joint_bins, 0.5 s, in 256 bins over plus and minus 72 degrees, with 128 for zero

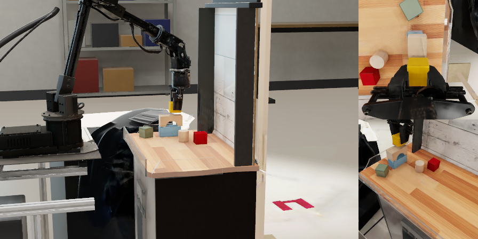R joints 24 18 10 3 63 25, 317 139 88, -1 1 -100, 7 100 1, 28. Camera -47 -1340 357, 24 95 -20, 97 -24 -1

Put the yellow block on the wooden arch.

127 130 127 128 127 127 0
